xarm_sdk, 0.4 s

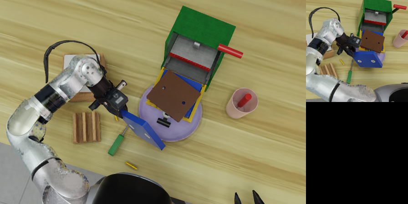R 126 -242 162, 82 40 -42, -44 90 0, 39. L 233 121 149, -29 -58 -76, 93 -37 -7, 16. Camera 73 -18 978, 25 8 -97, 31 -95 0
right.set_servo_cartesian([125.6, -242.1, 161.6, 180.0, 65.3, -154.1])
right.set_gripper_position(397)
left.set_servo_cartesian([233.0, 120.6, 148.9, -174.8, 40.2, 71.9])
left.set_gripper_position(162)

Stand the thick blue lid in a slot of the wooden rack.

right.set_servo_cartesian([125.5, -242.2, 161.4, 179.9, 65.4, -154.2])
right.set_gripper_position(407)
left.set_servo_cartesian([227.4, 164.9, 152.4, -183.7, 20.7, 45.7])
left.set_gripper_position(0)
